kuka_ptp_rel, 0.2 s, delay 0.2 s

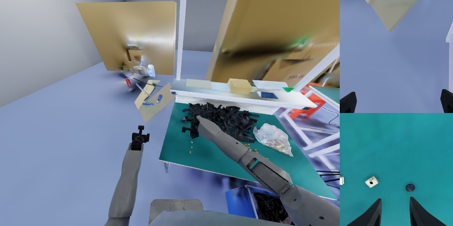R joints -34 -28 50 76 42 -41 82, 595 -144 53, -2 0 -100, 99 -13 -2, 30. L joints -6 9 1 -97 -1 40 0, 595 305 83, 78 11 -62, 1 -99 -17, 89. Torso joints -275. Base. Camera 157 60 817, 69 0 -72, 0 -100 0

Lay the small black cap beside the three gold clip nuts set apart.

R: PTP_REL {A1 1.31, A2 -3.92, A3 0.49, A4 7.91, A5 0.66, A6 -3.85, A7 3.46}
